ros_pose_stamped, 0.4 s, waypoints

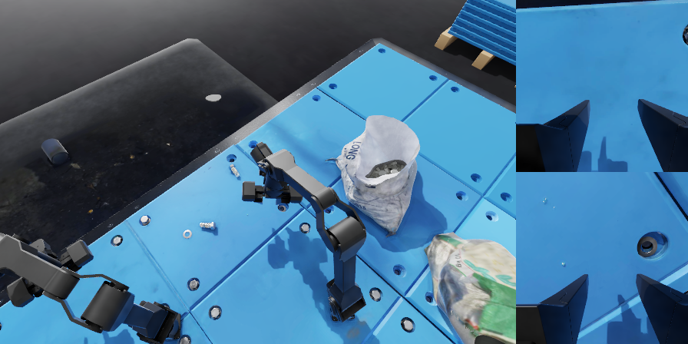R 331 -78 74, 3 11 -99, -9 -99 -11, 45. L 137 508 126, 5 10 -99, 59 -80 -6, 44. Camera -101 -13 944, 54 -4 -84, -10 -99 -2
right_pose: {position: {x: 0.3314, y: -0.0777, z: 0.0736}, orientation: {x: -0.997, y: 0.047, z: -0.013, w: 0.054}}
right_gripper: {position: 0.0446}
left_pose: {position: {x: 0.1367, y: 0.5080, z: 0.1262}, orientation: {x: -0.949, y: -0.309, z: -0.038, w: 0.042}}
left_gripper: {position: 0.0438}

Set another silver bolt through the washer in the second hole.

right_pose: {position: {x: 0.3151, y: -0.0068, z: 0.0867}, orientation: {x: -0.925, y: 0.353, z: 0.019, w: 0.138}}
right_gripper: {position: 0.0439}
left_pose: {position: {x: 0.1363, y: 0.5082, z: 0.1258}, orientation: {x: -0.950, y: -0.306, z: -0.037, w: 0.044}}
left_gripper: {position: 0.0437}
